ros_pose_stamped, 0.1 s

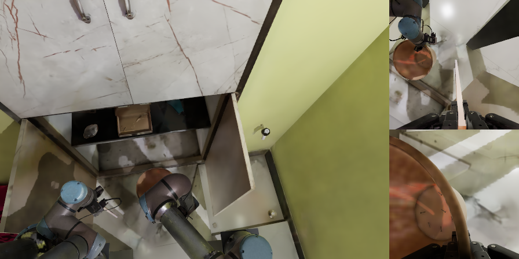R 281 45 328, 14 4 -99, -98 -11 -15, 10. L 260 306 936, 6 5 -100, -64 77 0, 9. Camera 52 -32 2183, 38 -10 -92, -9 -99 7
right_pose: {position: {x: 0.2814, y: 0.0449, z: 0.3285}, orientation: {x: -0.745, y: 0.663, z: -0.038, w: 0.064}}
right_gripper: {position: 0.0103}
left_pose: {position: {x: 0.2600, y: 0.3056, z: 0.9356}, orientation: {x: -0.342, y: 0.939, z: 0.014, w: 0.039}}
left_gripper: {position: 0.0089}

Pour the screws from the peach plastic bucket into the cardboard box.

right_pose: {position: {x: 0.2920, y: 0.0535, z: 0.4024}, orientation: {x: -0.698, y: 0.714, z: 0.006, w: 0.052}}
right_gripper: {position: 0.0004}
left_gripper: {position: 0.0001}
